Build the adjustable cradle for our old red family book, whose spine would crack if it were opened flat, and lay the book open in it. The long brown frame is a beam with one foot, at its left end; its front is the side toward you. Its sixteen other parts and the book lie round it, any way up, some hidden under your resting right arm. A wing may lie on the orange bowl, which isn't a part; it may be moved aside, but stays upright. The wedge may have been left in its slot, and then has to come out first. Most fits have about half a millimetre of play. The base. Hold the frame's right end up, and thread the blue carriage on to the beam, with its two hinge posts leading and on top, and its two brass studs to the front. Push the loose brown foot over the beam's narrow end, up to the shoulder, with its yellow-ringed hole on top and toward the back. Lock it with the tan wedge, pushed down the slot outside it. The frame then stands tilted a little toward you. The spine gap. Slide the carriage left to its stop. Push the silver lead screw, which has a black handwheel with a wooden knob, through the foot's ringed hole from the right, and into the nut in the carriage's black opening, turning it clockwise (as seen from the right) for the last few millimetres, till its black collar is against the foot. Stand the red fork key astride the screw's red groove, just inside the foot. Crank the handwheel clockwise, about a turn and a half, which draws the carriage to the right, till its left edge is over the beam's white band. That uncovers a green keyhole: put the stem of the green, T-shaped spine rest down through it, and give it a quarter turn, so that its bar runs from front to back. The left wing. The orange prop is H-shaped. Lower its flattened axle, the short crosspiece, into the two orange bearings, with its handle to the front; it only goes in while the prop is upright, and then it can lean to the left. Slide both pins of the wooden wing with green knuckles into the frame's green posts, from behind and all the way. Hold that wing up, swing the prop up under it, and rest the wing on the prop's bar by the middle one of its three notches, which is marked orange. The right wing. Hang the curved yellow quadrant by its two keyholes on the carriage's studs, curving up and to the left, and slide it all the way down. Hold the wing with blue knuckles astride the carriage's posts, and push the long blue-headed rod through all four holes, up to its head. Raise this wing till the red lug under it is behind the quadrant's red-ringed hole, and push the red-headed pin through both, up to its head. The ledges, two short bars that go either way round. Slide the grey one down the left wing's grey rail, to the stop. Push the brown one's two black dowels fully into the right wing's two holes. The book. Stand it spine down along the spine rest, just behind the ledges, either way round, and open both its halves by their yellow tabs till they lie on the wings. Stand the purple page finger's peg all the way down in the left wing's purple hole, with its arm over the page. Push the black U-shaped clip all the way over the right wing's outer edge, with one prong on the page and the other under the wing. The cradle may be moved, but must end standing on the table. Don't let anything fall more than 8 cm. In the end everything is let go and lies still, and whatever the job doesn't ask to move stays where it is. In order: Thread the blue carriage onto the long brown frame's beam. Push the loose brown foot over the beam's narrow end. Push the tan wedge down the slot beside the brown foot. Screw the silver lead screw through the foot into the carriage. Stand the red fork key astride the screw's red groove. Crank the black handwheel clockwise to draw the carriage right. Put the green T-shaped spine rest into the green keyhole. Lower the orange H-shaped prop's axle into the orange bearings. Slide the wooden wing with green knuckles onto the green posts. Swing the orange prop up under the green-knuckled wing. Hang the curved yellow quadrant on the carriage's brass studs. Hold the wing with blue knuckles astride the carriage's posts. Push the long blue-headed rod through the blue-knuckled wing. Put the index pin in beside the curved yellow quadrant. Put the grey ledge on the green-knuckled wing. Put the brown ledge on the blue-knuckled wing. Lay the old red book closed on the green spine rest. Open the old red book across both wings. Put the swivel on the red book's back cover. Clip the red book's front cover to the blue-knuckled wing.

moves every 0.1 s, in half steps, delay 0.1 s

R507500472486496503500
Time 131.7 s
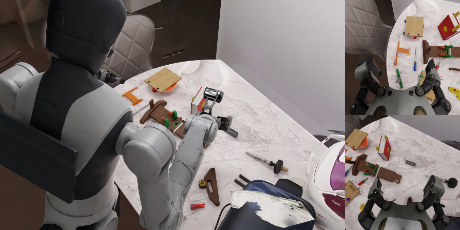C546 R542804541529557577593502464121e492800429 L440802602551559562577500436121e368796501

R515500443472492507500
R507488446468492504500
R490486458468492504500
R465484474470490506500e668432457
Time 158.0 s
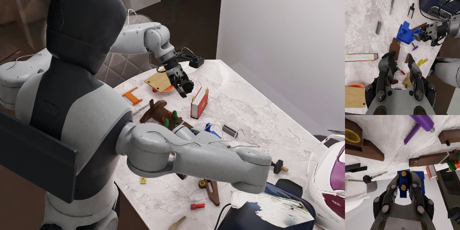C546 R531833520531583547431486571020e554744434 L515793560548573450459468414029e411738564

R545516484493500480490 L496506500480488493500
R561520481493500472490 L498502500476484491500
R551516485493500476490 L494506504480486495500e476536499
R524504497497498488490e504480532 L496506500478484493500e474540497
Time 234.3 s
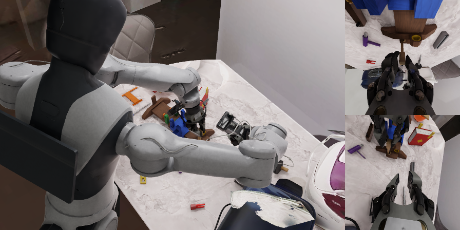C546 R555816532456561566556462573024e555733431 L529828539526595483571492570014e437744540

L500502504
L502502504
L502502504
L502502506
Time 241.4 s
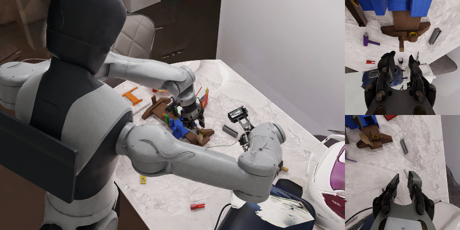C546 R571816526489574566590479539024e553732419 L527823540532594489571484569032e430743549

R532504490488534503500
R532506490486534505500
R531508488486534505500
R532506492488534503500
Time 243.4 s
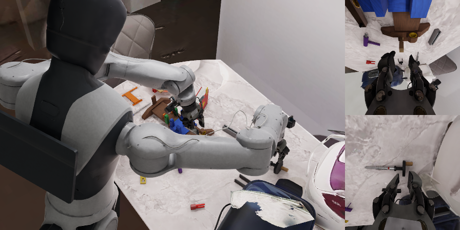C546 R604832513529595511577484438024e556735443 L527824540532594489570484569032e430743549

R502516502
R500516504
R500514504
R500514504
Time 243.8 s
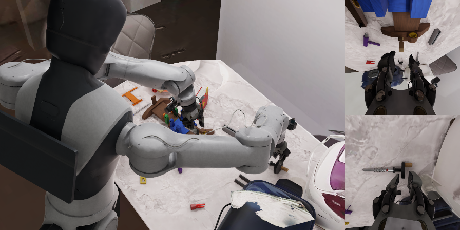C546 R605834513529595510576484437024e555736445 L527824540532594489570484569032e430743549

R502516504
R500510502
R496506502
R496502502
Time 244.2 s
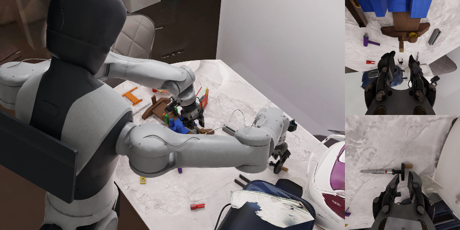C546 R606836513529595510576483437024e555737446 L527824540532594489570484569032e430743549

R496502502
R496502504
R496502504
R496502502
R496502502
R496502502
R496502502
R496502502
R496502502
R496502502
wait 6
R504508502
R506516504
R506514502
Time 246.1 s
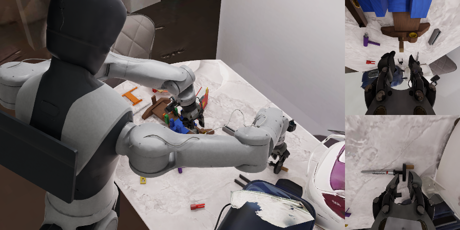C546 R605838514529595510576484437024e555738447 L527824540532594489570484569032e430743549

R506512500
R506512500
R506514500
R506512500
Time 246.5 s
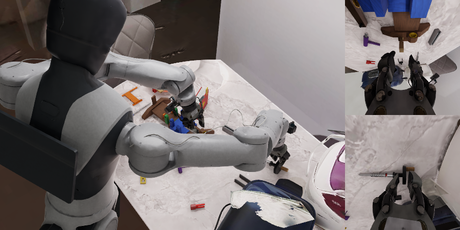C546 R606841514529595510576484437024e555740449 L527824540532594489570484569032e430743549

R506512500
R506512500
R504508500
hold
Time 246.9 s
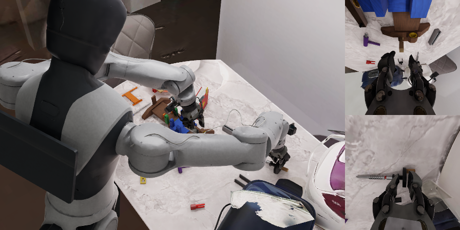C546 R607843515529595510576484437024e554741450 L527824540532594489570484569032e430743549

hold
hold
hold
R502498500500500500476
R502498500500500500476
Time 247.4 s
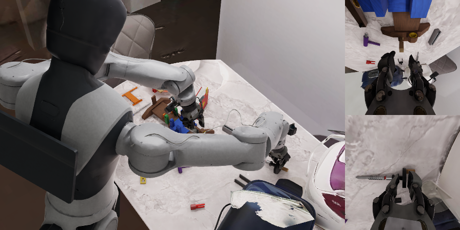C546 R607843515529595510576484437018e554741451 L527824540532594489570484569032e430743549

R500500500500500500488
R500500500500500500490
R500498500500500500490
R500498500500500500490
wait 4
R500486500 L479488519508498502468
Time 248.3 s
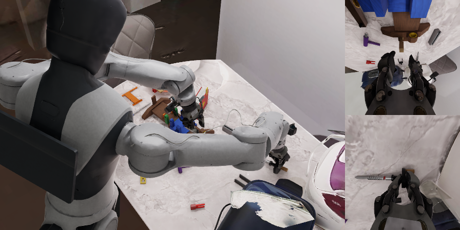C546 R607843515529595510576484437011e554741450 L527824540532594489570484569032e429742550

R500472498 L460476538516498503468
R502462498 L452468547520500505481
R502476498 L471480526512500503500
R482472495506500498490 L471490528512500501500
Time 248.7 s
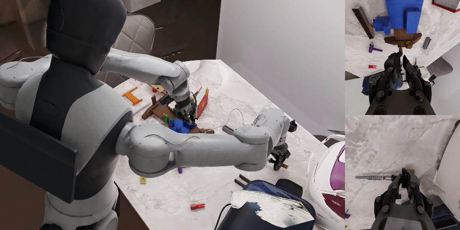C546 R606838515529595511576484437011e555738447 L520820548529596500570479569000e424739556

R461460490512500497490 L460496542518500503500
R453452490514500497490 L451498557520500507500e465500526
R476468493508500498490 L472498532512500503500e479506513
R466474500512500497490 L473504527510500501500
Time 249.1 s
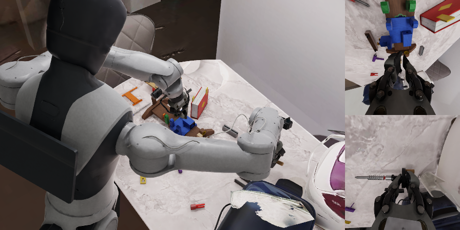C546 R599831513530594516576487436011e556735437 L512819557526596511570473566000e419738560

R452470499518502495490 L462508540516500503500
R438468497520500497490 L451512557520498507500
R464480496512500497490 L472506534512500503500
R460488500512502497490 L472508532512500503500e478508509
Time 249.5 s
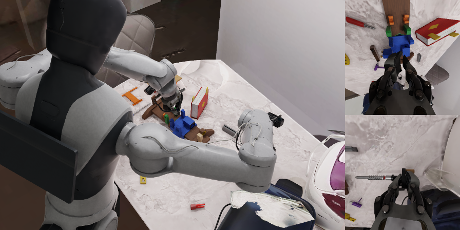C546 R590826513533591526575492435011e555734427 L505820565524595522570468564000e414738563

R446488507518506493490 L460512542516500503500e473512511
R428494506518504495490 L450518549516500505500
R454500498510500499490 L469512528510500503500
R456508502510502497490 L471518528510500503500
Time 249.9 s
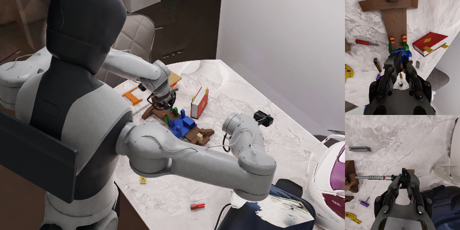C546 R580823515537586535573496432011e554735422 L497822574522592532571463560000e409739565

R448512509514506493490 L464528538516500503500
R426520510512502495490 L452536547516500505500
R452514506506500498490 L471524522508500504500
R468526510504500498490 L481528517506500502500e490522499
